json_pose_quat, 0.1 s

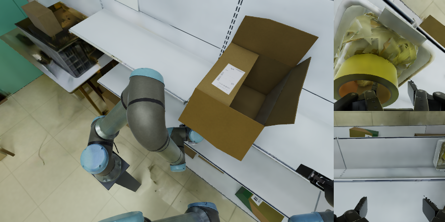R 376 -366 635, 48 0 -88, 1 100 1, 87. L 521 120 129, 44 35 -83, -61 79 1, 50. Camera 51 -58 1172, 39 30 -87, 61 -79 0
{"right": {"position": [0.376, -0.366, 0.635], "rotation": [0.250, 0.008, 0.968, 0.004], "gripper": 0.087}, "left": {"position": [0.521, 0.120, 0.129], "rotation": [0.278, -0.306, 0.905, 0.097], "gripper": 0.050}}

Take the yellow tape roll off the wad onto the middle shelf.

{"left": {"position": [0.523, 0.122, 0.126], "rotation": [0.278, -0.307, 0.905, 0.098]}}
